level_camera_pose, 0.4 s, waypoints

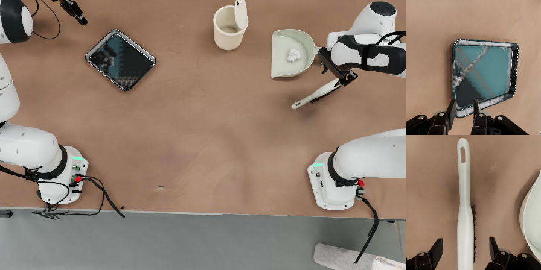R 507 1035 520, -2 99 -11, -53 8 84, 67. L -476 1043 772, 46 80 -38, 62 -60 -51, 28. Camera 1175, 1 96 27, 100 -1 0
R627759380498599489447508584067 L381761443546580462562440449028

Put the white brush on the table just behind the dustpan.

R628750378500600491448508585068
